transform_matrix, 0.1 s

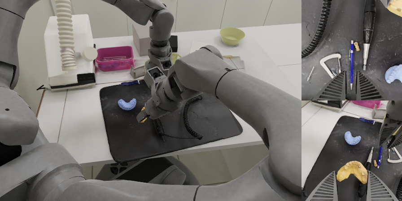R 377 34 111, 10 50 -86, 98 -20 0, 72. L 522 126 55, 1 -1 -100, -89 46 -1, 23. Camera -19 -382 756, 49 51 -71, 72 -70 0
right matrix: 0.173 0.980 0.103 0.377 0.845 -0.201 0.495 0.034 0.506 0.002 -0.863 0.111; gripper: 0.072
left matrix: -0.464 -0.886 0.005 0.522 -0.886 0.464 -0.008 0.126 0.005 -0.008 -1.000 0.055; gripper: 0.023

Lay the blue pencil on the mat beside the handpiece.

right matrix: 0.174 0.979 0.104 0.377 0.845 -0.203 0.494 0.034 0.505 0.002 -0.863 0.111; gripper: 0.065
left matrix: -0.478 -0.879 0.003 0.522 -0.879 0.478 0.004 0.127 -0.005 -0.001 -1.000 0.049; gripper: 0.025
